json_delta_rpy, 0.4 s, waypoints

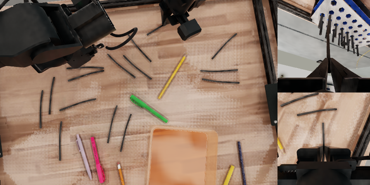R 287 -122 35, -14 31 -94, 92 40 0, 3. L 256 147 204, 65 17 -74, -40 91 -14, 3. Camera 5 -8 699, 11 -1 -99, -11 -99 0

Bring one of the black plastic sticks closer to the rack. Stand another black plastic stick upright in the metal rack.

{"right": {"position": {"x": -0.5, "y": 1.0, "z": -9.3}, "rotation": {"roll": 0.5, "pitch": -0.2, "yaw": 0.4}, "grip": 0.00}, "left": {"position": {"x": 0.7, "y": 1.6, "z": -4.9}, "rotation": {"roll": 0.7, "pitch": 0.2, "yaw": 0.0}, "grip": 0.00}}
